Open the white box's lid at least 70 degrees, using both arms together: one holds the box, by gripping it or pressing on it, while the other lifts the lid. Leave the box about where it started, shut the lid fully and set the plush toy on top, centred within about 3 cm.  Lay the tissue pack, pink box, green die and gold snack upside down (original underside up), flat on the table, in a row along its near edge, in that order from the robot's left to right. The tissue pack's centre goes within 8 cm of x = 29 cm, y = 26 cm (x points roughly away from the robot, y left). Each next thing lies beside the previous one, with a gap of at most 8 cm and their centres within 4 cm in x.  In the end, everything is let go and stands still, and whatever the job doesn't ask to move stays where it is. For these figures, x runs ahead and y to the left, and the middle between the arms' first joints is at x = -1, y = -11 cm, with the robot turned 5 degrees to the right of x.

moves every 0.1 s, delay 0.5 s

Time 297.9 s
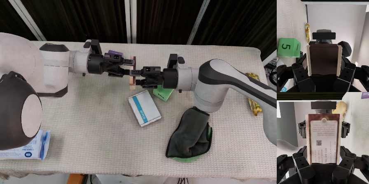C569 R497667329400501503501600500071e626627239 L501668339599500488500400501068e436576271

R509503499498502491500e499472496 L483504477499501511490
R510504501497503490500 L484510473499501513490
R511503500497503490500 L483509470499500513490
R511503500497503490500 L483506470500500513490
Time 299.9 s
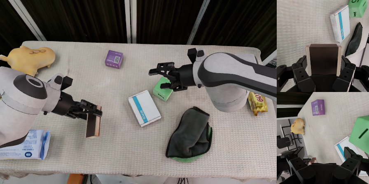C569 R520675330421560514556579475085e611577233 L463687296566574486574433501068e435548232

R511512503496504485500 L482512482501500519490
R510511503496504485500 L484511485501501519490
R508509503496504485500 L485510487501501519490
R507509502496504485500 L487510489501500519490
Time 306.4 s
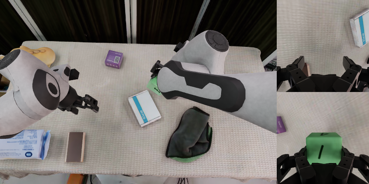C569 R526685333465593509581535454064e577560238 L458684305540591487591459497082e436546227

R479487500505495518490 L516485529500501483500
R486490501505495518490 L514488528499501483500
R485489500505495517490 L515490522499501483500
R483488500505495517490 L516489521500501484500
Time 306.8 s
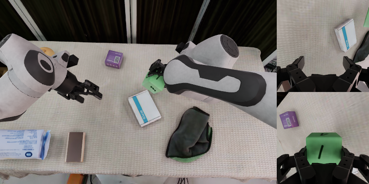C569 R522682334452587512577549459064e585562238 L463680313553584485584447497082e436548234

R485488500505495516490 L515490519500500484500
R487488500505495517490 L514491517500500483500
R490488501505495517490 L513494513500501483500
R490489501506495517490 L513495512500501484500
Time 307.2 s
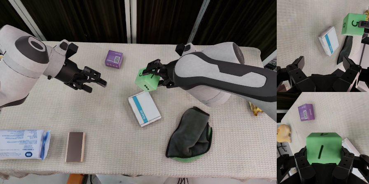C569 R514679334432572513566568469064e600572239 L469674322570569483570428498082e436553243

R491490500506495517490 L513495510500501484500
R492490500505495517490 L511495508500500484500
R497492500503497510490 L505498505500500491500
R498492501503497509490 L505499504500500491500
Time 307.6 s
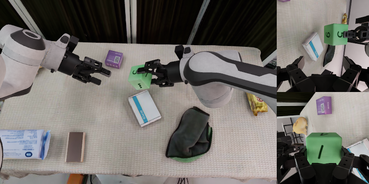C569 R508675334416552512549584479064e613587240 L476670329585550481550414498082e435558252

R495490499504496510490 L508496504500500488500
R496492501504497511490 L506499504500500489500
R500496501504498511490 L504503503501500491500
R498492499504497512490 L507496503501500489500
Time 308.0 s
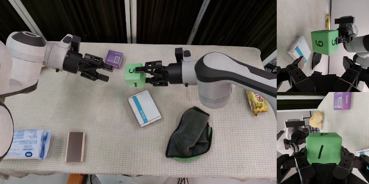C569 R504672334405530510529595488064e622605240 L481668332593530479530405499082e432565261

R497491501503497511490 L507497503500500490500
R498494502503498508490e498508503 L504502503500500492500
R498493501503498506490e497498505 L504499502500500493500
R499492501502498503490 L503498502500500496500
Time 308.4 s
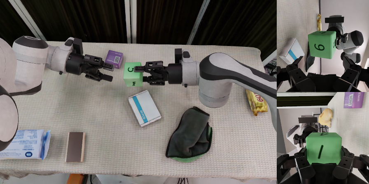C569 R502670334402517507516598493064e625616240 L483668333596516479516401500082e430571266

R501496501 L501501502
R502498500
R502497500
R502497500
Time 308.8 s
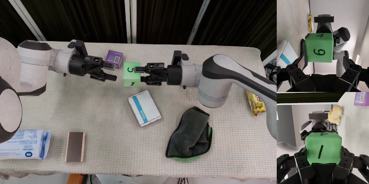C569 R501668334400502503502600498064e625624240 L486667333597501478501400501082e429575270

R502497500
R501498500
hold
hold
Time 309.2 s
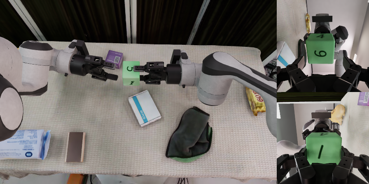C569 R500668334400501503501600499064e624623241 L486667333597500478500400501082e428577271

hold
hold
L506502500
L511504501500500499500
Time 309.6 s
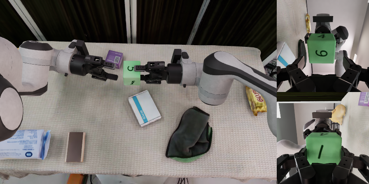C569 R501667334400501502501600499064e625623241 L486667334598500478500400501082e428577271

L515504502
L513503502
L508501502
L507500502
L507500501
L508500501
L506500501
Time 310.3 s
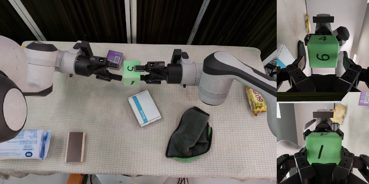C569 R501667334400501502501600499064e625623241 L490668334598500478500400501082e430577271

L505500500
L506500500
L505500500
L503500501500500500460
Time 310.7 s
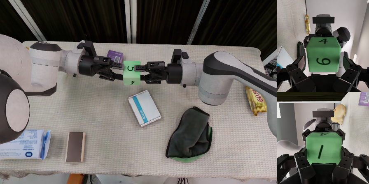C569 R501667334400501502501600499064e625623241 L493668334598500478500400500082e431577271

L500500501500500500460
L500500501500500500460
L500500500500500500460
L501500500500501500460
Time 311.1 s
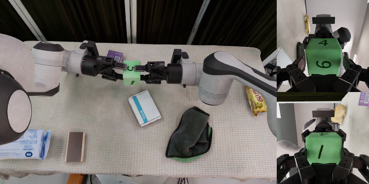C569 R501667334400501502501600499064e625623241 L496668334598500478500400500082e432577271

L501500500500501500460
R500500500500500500521 L501500500500500500460
R500500500500500500521
R509500499500500500521 L494500501
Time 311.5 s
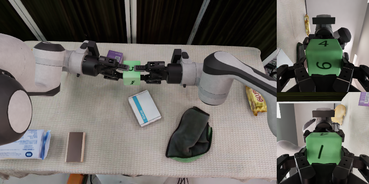C569 R501667334400501502501600499064e625623241 L496668334598500478500400500064e432577271

R518501500500500499515 L486500503
R531501499500500496507e507477488 L477501501500500503490
R537501497500500494500e507470486 L474502498500501506490
R533500497500500493500 L479501497500501506490
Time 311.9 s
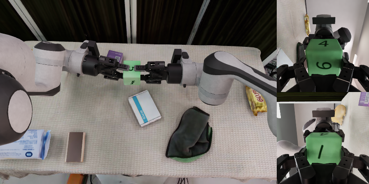C569 R501667334400501502501600499070e625622240 L496668334597500478500400500064e431577271

R530501496500499494500 L483501490500500507490
R532505496500499493500 L484505482499499509490
R535504497500499492500 L483505478500499510490
R536502497500499492500 L486503477500500509490
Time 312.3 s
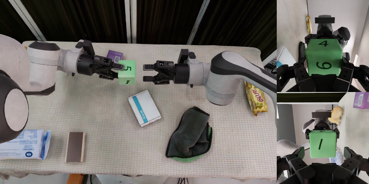C569 R509668334400505503505600499085e626618238 L490669334598502478503400500064e430577271

R534504496500499492500 L489505476500500509490
R533506496500500493500 L491507476500500509490
R534505496500499493500 L492505475500500510490
R535504496500499492500 L492504476500500510490
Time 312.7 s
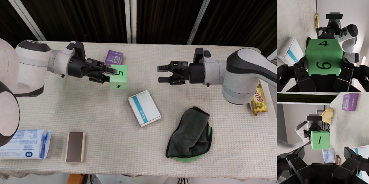C569 R523669333401516503516599499085e628608233 L483670330597514478514401500064e429572267

R535504497499499492500 L493505476500499509490
R534504496499499492500 L493505476500499509490
R535506495500499492500 L493506476500500510490
R534505496500500492500 L495504478500500510490
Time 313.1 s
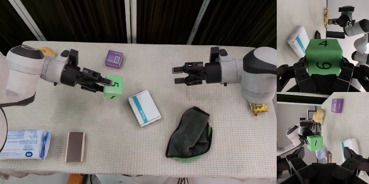C569 R537671332404527503527596499085e628600228 L478673320594527477527404500064e431564259

R534504495500500492500 L495504479500500509490
R534505495500499492500 L494505478500500509490
R534506496500499492500 L494505479500499509490
R534506496499499492500 L496504480500499510490
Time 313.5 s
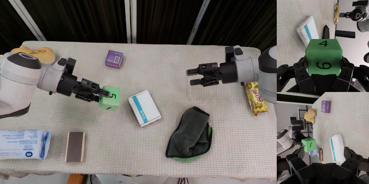C569 R554673331409540502540592499085e627593223 L475675309588541477542409500064e432556249

R535506496499499492500 L496505479500500510490
R533505496500499493500 L496505481500500509490
R533506496500500492500 L495506481500499509490
R534507495500500491500e494489499 L495506481500500511490
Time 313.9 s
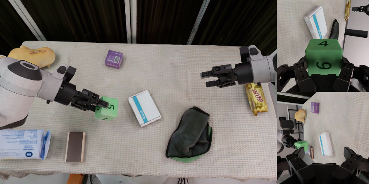C569 R566674329413550502550587500085e626588221 L473677302583551477553415499064e433552241

R530505496500499492500 L497504483500500509490
R530505496500499492500 L498504484500500509490
R532509497499499491500 L495507482500499511490
R526507497499500493500 L497506485500500509490
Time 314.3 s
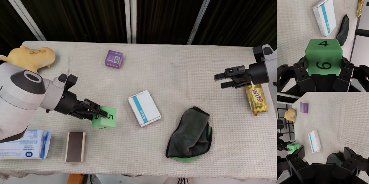C569 R580677328420560502560580500085e625585220 L471680294575562478564423499064e434548232

R525506497499500492500 L498505485500500509490
R530508496500499489500 L495508484499499512490
R523506497500500492500 L497506487500500509490
R521506497500500494500 L499504488500500508490
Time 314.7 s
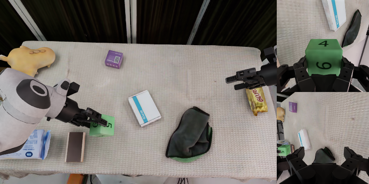C569 R593679327428569502569572500085e622581219 L469682287565573478574433499064e435545224

R526510497500499491500 L495508489500499511490
R532511496500499487500 L496511485500500515490
R527509497499500488500 L498509485500500515490
R523510497499500488500 L497509491500500514490
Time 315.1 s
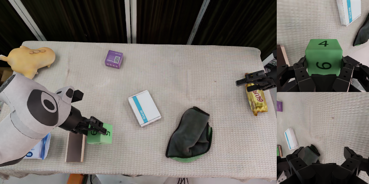C569 R605682325438578502578562500085e621579219 L468685281553582478584445499064e435544218

R522512497500500488500 L496510493500499514490
R520511496500500488500 L497510494500499514490
R516511497500500487500 L497509495500500514490
R513510498499500487500 L498509497500500514490
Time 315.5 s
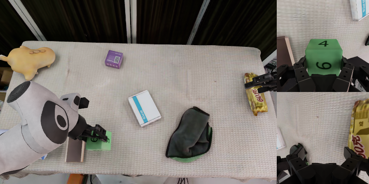C569 R616685324450586501586550500085e619577220 L467689276539590478592460498064e436544213

R511510498500500488500 L497509498500500514490
R507506498500500493500 L497505500500500509490
R507507497500500493500e491494505 L498504501500499506490
R507507497499500491500 L497505501500499505490
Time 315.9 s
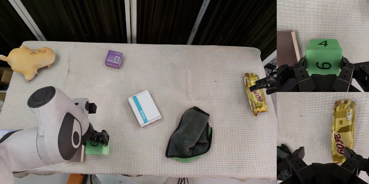C569 R624689323466594501594534501085e616574221 L466692273520596479598480498064e439544212

R504506498499500492500 L499506499499500505490
R502506499500500493500 L500505501
R508508498500500491500 L498504501
R505509497500500492500 L498505500
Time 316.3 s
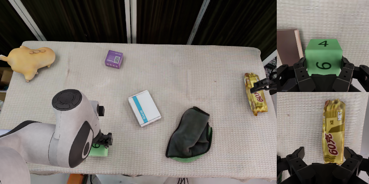C569 R628691323479598501598521501085e612571223 L466695272504598480600495498064e441544214

R500506498500500494500 L499505500
R503504498500500494500 L499504500
R504504497499501496500 L499502500500500500515
R501504499 L499502500500500500515
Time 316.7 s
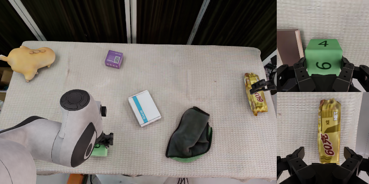C569 R631694323493600501600507501085e608569226 L466697272499598479600500498064e442544217

R502502499 L499501500500500500515
R503502498 L499501500500499500509
R501502498
R501501499
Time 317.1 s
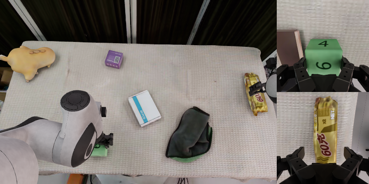C569 R630696323500600501600500502085e606568227 L466698272499598479600500498064e442545219

hold
hold
hold
hold
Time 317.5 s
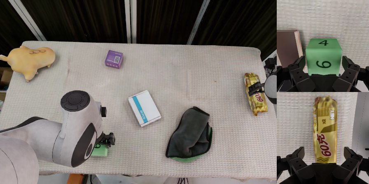C569 R630696323501600501600499501085e606568228 L466698272499598479600500499079e442545219

hold
hold
R500504503500498500500 L500497500
R500508506500497500500 L500494500
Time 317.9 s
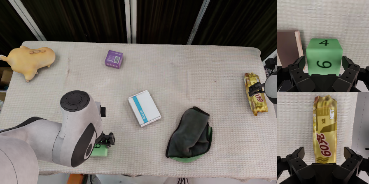C569 R631696323500600500600500501085e606568228 L465699272500598479600500499079e442545219

R500513507500497500500 L500489500
R501514505 L500485499
R501513502 L500484499
R501511501 L500485499
R501507501 L500490499
R500506501 L500492499
R500505501 L500492499
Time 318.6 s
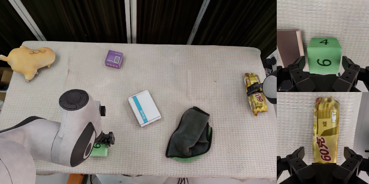C569 R631701325500600500600500505085e608571229 L465695273500598479600500499079e441544215

R500506501 L500491499
R501505501 L501491499
R501505501 L501493499
R500506501 L500493500
